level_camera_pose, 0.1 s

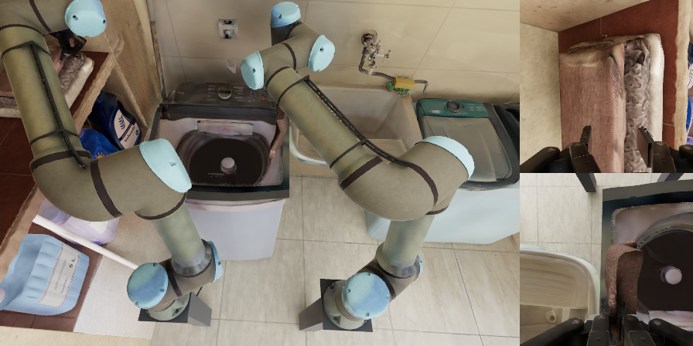R 102 698 707, 9 100 0, -100 9 4, 9. L -570 506 707, -60 80 4, 79 60 -6, 50. Camera 1059, 2 85 52, 100 -2 0
R526674427509600500400509504009 L357627427440580504579560494050

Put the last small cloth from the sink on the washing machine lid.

R506689430510599504401510504000 L357627427440580504579561494050
